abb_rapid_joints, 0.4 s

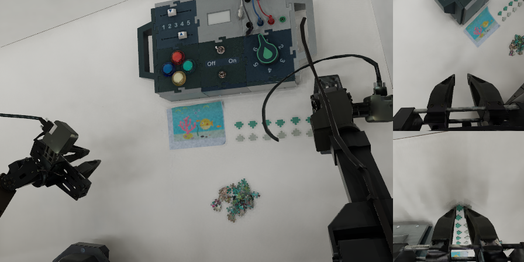R joints 9 29 22 -2 39 97, 376 -233 14, -2 0 -100, -100 -7 2, 16. L joints 4 -11 51 -23 37 57, 282 266 137, 24 -22 -94, -61 -79 3, 30. Camera 292 -200 859, 7 29 -95, 2 -96 -29
T_ROB_R: MoveAbsJ [8.5,29.5,22.5,-2.2,38.8,96.8], vmax, fine, tool0;
T_ROB_R: g_MoveTo 15.9;
T_ROB_L: MoveAbsJ [3.8,-10.9,51.3,-23.2,37.5,57.4], vmax, fine, tool0;
T_ROB_L: g_MoveTo 29.7;

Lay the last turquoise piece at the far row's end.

T_ROB_R: MoveAbsJ [8.8,30.1,21.6,-2.6,38.6,97.0], vmax, fine, tool0;
T_ROB_R: g_MoveTo 9.9;
T_ROB_L: g_MoveTo 29.8;
